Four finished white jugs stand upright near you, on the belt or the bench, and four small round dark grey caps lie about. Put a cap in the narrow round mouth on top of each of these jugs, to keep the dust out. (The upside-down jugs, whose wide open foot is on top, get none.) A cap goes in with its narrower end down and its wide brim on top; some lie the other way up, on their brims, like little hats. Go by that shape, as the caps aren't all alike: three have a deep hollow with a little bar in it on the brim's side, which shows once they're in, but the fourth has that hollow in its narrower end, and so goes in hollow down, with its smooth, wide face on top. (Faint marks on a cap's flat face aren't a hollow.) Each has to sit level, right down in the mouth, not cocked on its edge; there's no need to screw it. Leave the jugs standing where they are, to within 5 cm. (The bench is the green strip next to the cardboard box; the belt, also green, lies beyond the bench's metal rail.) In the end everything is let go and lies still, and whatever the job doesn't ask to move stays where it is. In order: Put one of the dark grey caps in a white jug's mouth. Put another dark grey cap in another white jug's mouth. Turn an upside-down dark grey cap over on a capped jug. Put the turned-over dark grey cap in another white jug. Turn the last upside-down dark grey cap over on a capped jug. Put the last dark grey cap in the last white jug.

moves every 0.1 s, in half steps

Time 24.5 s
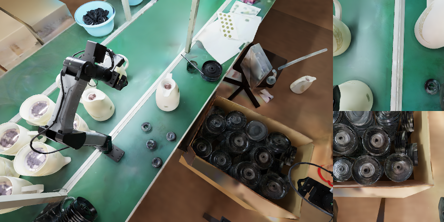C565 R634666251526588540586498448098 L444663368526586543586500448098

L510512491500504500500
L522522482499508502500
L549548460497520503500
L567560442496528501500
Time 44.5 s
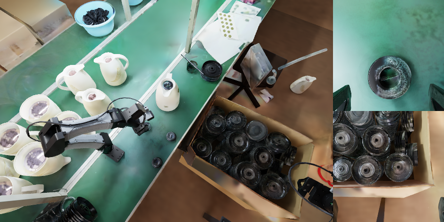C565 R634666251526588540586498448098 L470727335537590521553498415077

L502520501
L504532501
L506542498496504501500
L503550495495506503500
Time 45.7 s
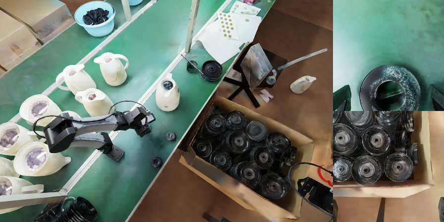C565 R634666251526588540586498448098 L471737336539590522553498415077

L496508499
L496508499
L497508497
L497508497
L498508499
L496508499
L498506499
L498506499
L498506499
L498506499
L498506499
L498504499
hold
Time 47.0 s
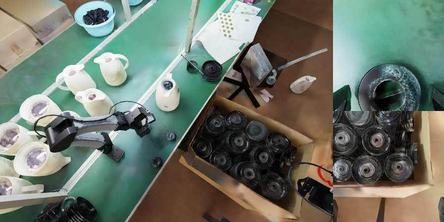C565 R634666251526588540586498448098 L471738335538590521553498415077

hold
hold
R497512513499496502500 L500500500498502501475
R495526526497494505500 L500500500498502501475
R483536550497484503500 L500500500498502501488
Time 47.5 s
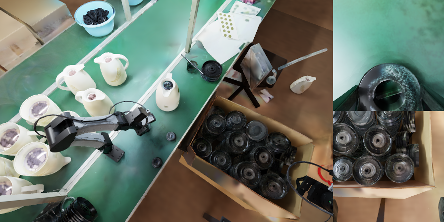C565 R634666252526588540586498450098 L471738335537590521553498415058

R473542567496478501500 L500500500500502500494
R455542580498474501500 L510482506502502493460
R446544585498472501500 L520462511505502488460
R436546586499472502471 L523444515507502481460
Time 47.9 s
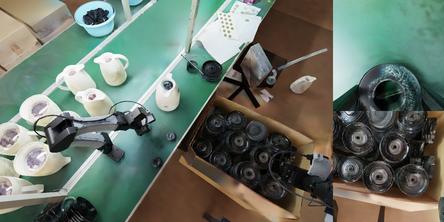C565 R626673267518588545595497468091 L471737335538590521553498415058

R431548583499472502471 L527428517511502478490
R422548579499472502486 L527406530511498478490
R415548577499472502500 L523394537509494481490
R408548573499472502500 L516380552507488488490
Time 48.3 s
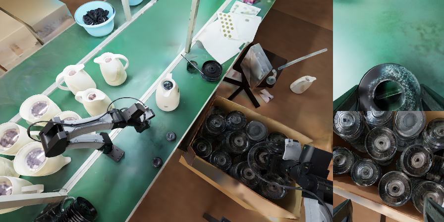C565 R612680282508587548599498487069 L472726338542587525555498417058

R404548567498472501500 L511372557503484495490
R396548561498472501500 L508362566501482498490
R391548556498472501500 L503358574500480500490
R385550550498472501500 L498358575500478500490
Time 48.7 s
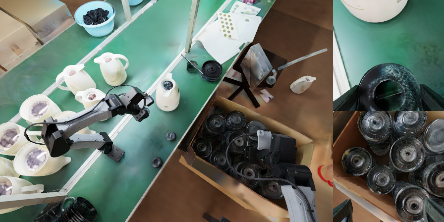C565 R595686292500587550600498504069 L471709346536589527563498423058

R381550544498472501500 L496358576500478500490
R375550536496472501500 L490370579500478500490
R372550531496472501500 L488380584501476498490
R368550523498472501500 L479406593503474497490
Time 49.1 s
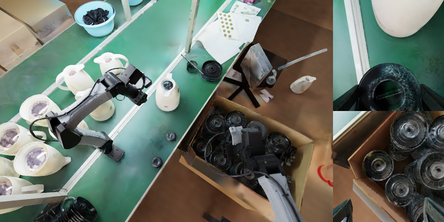C565 R571694299489586549597498526069 L469686359528591529575498434058

R363548516500472500500 L471424599503472497490
R358538511502472501500 L458448605503468497490
R353528509505472503500 L451460609503468497490
R351530499503472503500 L440466607503468497490
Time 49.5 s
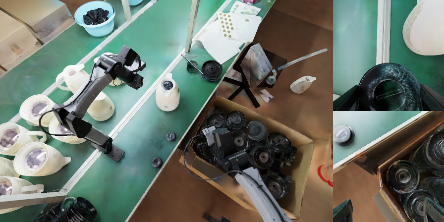C565 R546700301479586547590498544069 L462679377522591534586498450058

R348528491503472503500 L434464607503468497490
R344524484505472503500 L424464603503468497490
R343520478505472505500 L417466601505468497490
R342520466505470505500 L408466597506468498490
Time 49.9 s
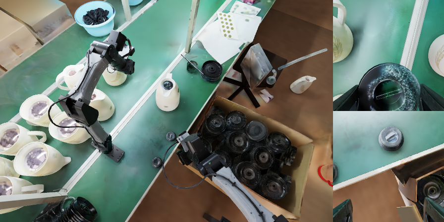C565 R520708295470586542579498561069 L449676394515591538595498469058

R342522458506470507500 L401468593504466499490
R348524450506472507500 L395470588504468499490
R357526445503474505500 L392474583504468499490
R390546455501482502500 L404486574506474498490
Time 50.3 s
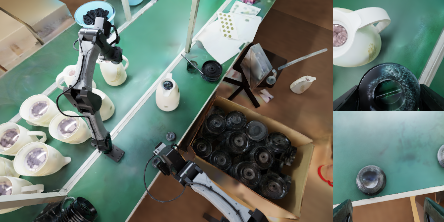C565 R496715284461585536566499575069 L433673408507592540599498488058

R420566466500488500500 L417496568506478498490
R454572490 L444510552504486499490
R476576502 L464520543502492499490
R493568504497504497500 L481516530
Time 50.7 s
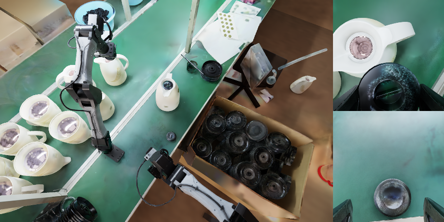C565 R487723282458584535563499578069 L425676415504592540600498495058

R498558501497504495500 L486510525
R499536498 L488502516
R499522498 L488500509
R496502501501500502500 L488502508
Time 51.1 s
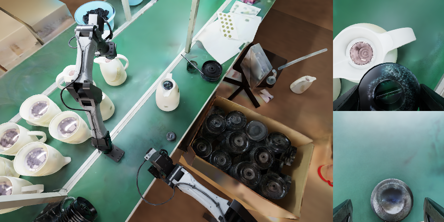C565 R487728283460585535564499577069 L424677418504591541600498496058

R495488503501500504500 L488502508
R495490503 L488502508
R494490502 L488502508
R494490502 L489502507
R495490503 L489502507
R495490503 L489502505
R495490503 L489502505
R495490503 L489502507
R495490503 L489502505
R495490503 L489502505
R495490503 L489502505
R495490503 L489502505
R495490503 L489502505
R495490503 L489502505
R497492503 L489502505
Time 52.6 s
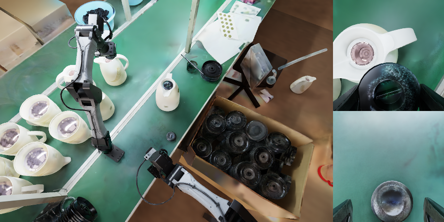C565 R486727283459584535564499577069 L424677418504591541600498496058

R499496502 L491502505
L495502503
L497502503
L497502503
L497502503
L497502503
L497502505
L499502502
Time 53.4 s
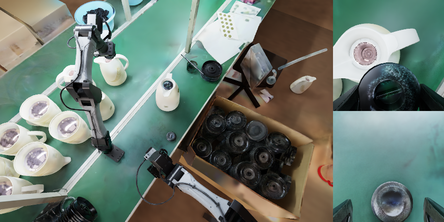C565 R486727283459584536564499577069 L423677418503591541600498497058

L499502504
hold
hold
R503516497498500499500 L488492501504498501490
R509536494497500495500 L477486500508496500490
